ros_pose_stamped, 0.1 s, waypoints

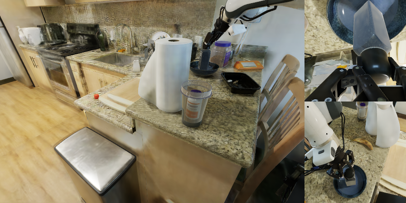R 822 -251 181, 52 2 -86, -5 100 -1, 45. Camera 261 574 377, 69 -49 -53, -59 -80 -2
pose: {position: {x: 0.8219, y: -0.2515, z: 0.1811}, orientation: {x: -0.026, y: 0.963, z: 0.003, w: 0.269}}
gripper: {position: 0.0453}

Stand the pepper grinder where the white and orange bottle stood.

pose: {position: {x: 0.8171, y: -0.2489, z: 0.1909}, orientation: {x: -0.028, y: 0.966, z: 0.009, w: 0.259}}
gripper: {position: 0.0052}
